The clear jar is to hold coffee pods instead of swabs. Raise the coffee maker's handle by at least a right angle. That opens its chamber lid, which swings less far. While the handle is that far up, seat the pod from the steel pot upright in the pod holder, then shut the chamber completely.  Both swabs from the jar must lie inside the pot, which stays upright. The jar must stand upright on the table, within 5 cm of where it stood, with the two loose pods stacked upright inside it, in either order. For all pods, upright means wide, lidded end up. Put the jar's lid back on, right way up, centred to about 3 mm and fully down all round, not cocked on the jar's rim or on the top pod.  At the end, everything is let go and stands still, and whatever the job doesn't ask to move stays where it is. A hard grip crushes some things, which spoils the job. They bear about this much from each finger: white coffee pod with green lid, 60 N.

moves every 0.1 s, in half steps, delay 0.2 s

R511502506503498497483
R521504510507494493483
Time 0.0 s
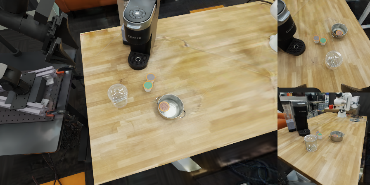C563 R444590331575566504506499400074

R544510521515488487494
R560518534521482484508
R574532545525476483500
R581538555530472481500
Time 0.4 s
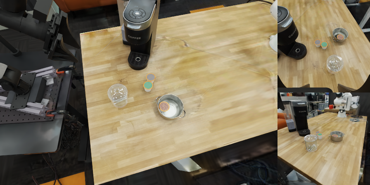C563 R448588331578562508508502400058

R567530546525476483500
R568520548528476480500
R572514552530474476500
R563514545525478480500
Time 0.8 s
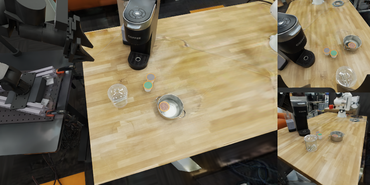C563 R459593337581554522519512403056

R564524546527476481500
R567522549530474479500
R555520541527478481500
R557522542527476481500
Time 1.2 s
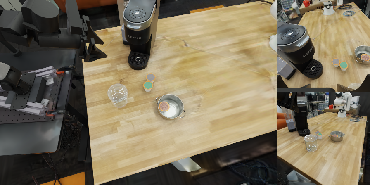C563 R469594343584541536530520407056

R558518546528474480500
R567516552530472479500
R567518555530472479500
R564504555527476479500
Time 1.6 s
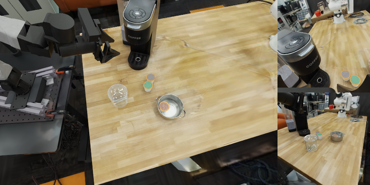C563 R479598349583527549542528414056

R563484553522480477500
R558470549517484480500
R551470551513488484500
R538476544508490491500
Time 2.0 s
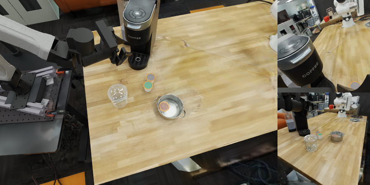C563 R490602354580516558551534421056

R529484537504494499500
R517482520503496503500
R509478506501498507500
R501474501503500511500
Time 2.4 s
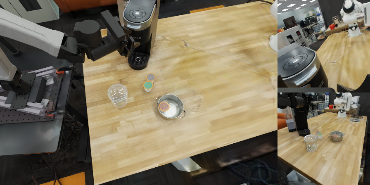C563 R497595360578507562557531424056

R499462504501500510500
R496448510501498507500
R494436514
R492426520
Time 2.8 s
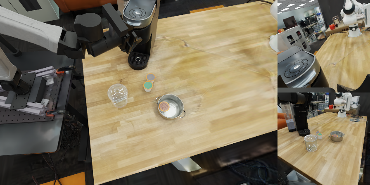C563 R499590360578508562556533424056

R492426526
R492430531
R492438534501498507500
R492450531501500510500
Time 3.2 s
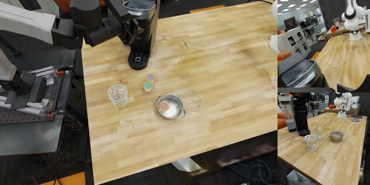C563 R500579362578507562557532424056

R492458526503500511500
R489478503502502513500
R489494486502502513500
R489506477500502514500
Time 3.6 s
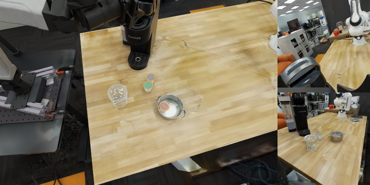C563 R500567367577505564560531426056

R489504477502502513500
R489496475500502508500
R487490479
R484486482
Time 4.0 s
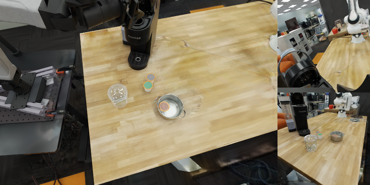C563 R500568364578508562557533425056

R483482483
R483482492
R484486496
R484488502
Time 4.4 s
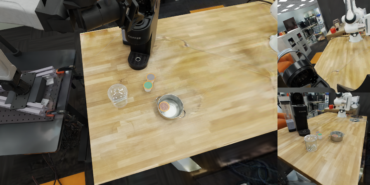C563 R500568361578509561556534424056

R486492503
R487492502
R487492502
R489490500
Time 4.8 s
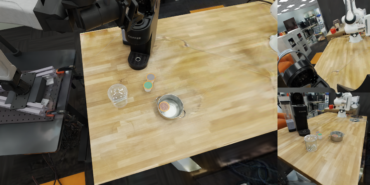C563 R499567361578509562556534424056

R492492500
R496496499
hold
R501504499
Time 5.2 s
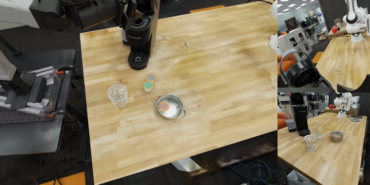C563 R498566361577509563557534425056

R501506499
R503504500
R503504500
R503504500
R503504500
hold
R503504500
hold
R503504489497506503506
R504504476494510503506
R505504455486520506500
R508502435479528507500
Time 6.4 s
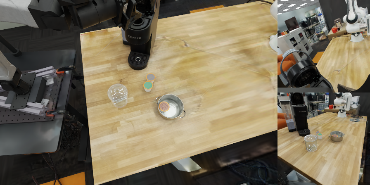C563 R497566361577510563557534425061

R508500415472538509500
R508502404468542510500
R509522402468540513500
R513540404468538516500
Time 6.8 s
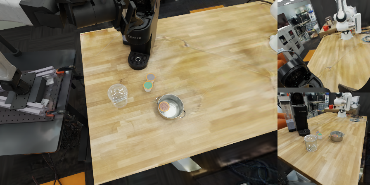C563 R499566352584518552546530416063

R516552415470534516500
R522572426475528517500
R532588433479524519500
R539606435482522521500
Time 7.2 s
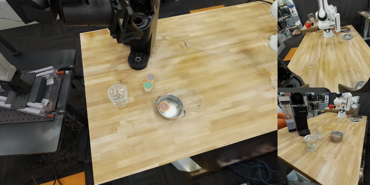C563 R501567339590527533529519406063

R534596449485516521500
R531594455487514518500
R532588459487512516500
R536590457487512513500
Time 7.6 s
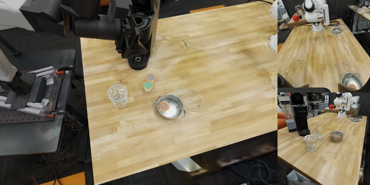C563 R505578331590536523519514403063

R534578463490510510500
R535582462492510511500
R538580459490510510500
R544584456489510509500
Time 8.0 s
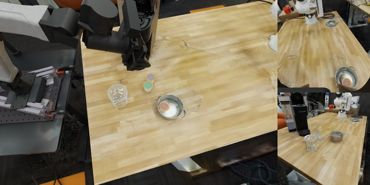C563 R508589326588543518514512402063

R535572464490508507500
R537578463492508509500
R538578462490508507500
R544584456489510509500
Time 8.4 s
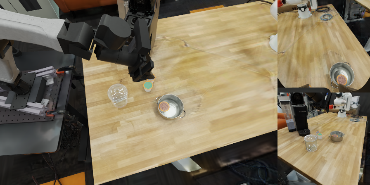C563 R513600321586548513510510401063

R532572464490508507500
R532578464490508510500
R532582462490510510500
R535582462490510510500
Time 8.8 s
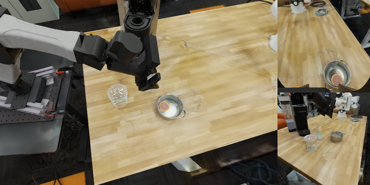C563 R518609316585552509506507400063

R529600459490510516500
R527608459492510517500
R520600463492508517500
R514596472492506514500
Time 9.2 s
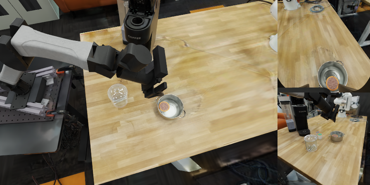C563 R524617312584554505503505400063

R511586477493506513500
R511576483493504510500
R508562486494504509500
R504560487494502509500
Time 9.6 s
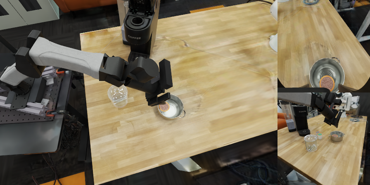C563 R527628308582558501500503400063

R501558490496502507500
R503556491496502507500
R503558491497502506500
R506558491497502506500
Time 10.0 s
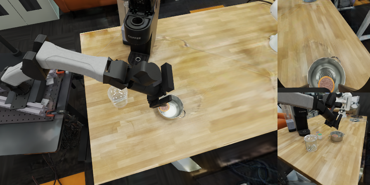C563 R528631307581558501500502400063

R506556491
R508552491
R506542491
R506534491
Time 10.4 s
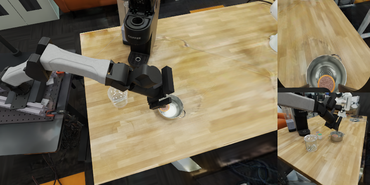C563 R528636307580560501500502400063

R507528493
R506528491
R506528491
R506528491
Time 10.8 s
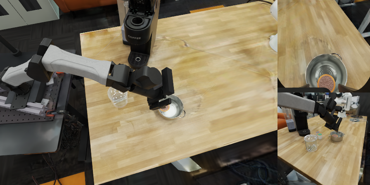C563 R528637307580561501499503400063

R504528493
R501522496
R501510496
R501496499
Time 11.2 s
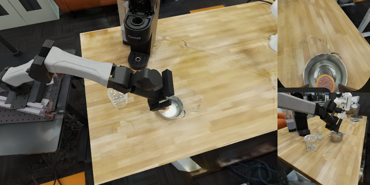C563 R528640307579561500499502400063

R503492500
R500494500
R500496500
R499496501
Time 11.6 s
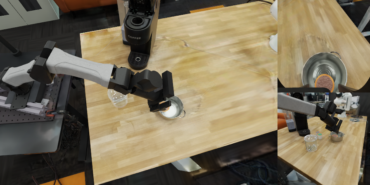C563 R529641306579561499499501400063

R499496501
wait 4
R503504500
R508510500
R514518500
R516532501
R509550503500500506500
R501562504501500510500
